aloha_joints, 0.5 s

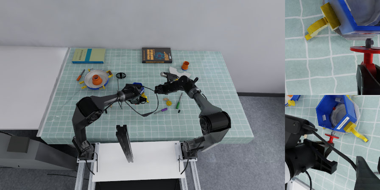R joints 12 86 -59 40 49 -15, 311 -119 184, 26 55 -80, 20 -84 -51, 21. L joints -52 109 -76 16 50 -54, 299 19 76, 27 -3 -96, -10 -100 1, 10. Camera -194 -8 968, 52 -2 -85, -1 -100 2
[-0.907, 1.900, -1.326, 0.273, 0.872, -0.936, 0.10, 0.214, 1.500, -1.028, 0.696, 0.857, -0.265, 0.21]

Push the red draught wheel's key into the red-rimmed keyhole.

[-0.900, 1.917, -1.356, 0.267, 0.897, -0.931, 0.00, 0.214, 1.500, -1.028, 0.697, 0.857, -0.268, 0.21]
